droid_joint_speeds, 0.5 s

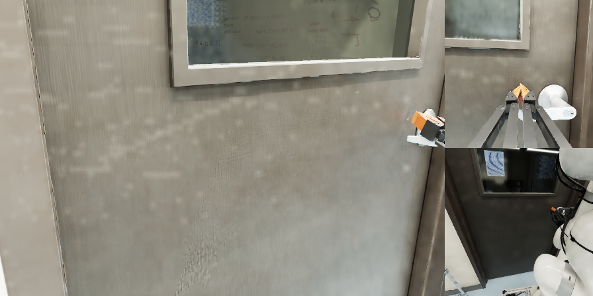R joints -45 3 -14 -41 94 12, 472 -177 483, 96 -2 29, -2 -100 0, 6. Camera 105 586 634, 79 -55 -27, -57 -82 0

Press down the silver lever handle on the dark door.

[-0.11, -0.57, -0.11, -0.16, 0.35, -0.31, 0.96]
